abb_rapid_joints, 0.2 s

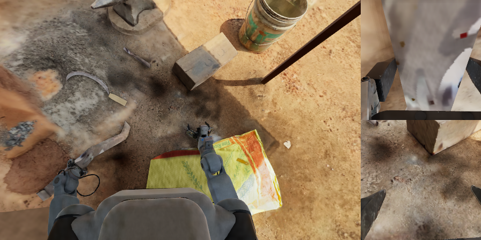R joints -92 67 22 115 21 -26 9, 415 -219 244, 81 10 -58, 12 -99 0, 101. L joints 103 -71 -50 -101 -139 -26 -40, 198 462 87, 32 17 -93, 61 72 34, 75. Camera 152 -6 1320, 25 -11 -96, -2 -99 10
T_ROB_R: MoveAbsJ [-91.6,66.8,22.4,114.6,21.4,-25.5,9.3], vmax, fine, tool0;
T_ROB_R: g_MoveTo 101.4;
T_ROB_L: MoveAbsJ [102.7,-71.3,-49.8,-101.0,-139.0,-25.5,-40.4], vmax, fine, tool0;
T_ROB_L: g_MoveTo 75.5;

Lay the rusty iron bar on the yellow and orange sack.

T_ROB_L: MoveAbsJ [102.7,-71.3,-49.8,-101.0,-139.1,-25.5,-40.3], vmax, fine, tool0;
T_ROB_L: g_MoveTo 34.4;
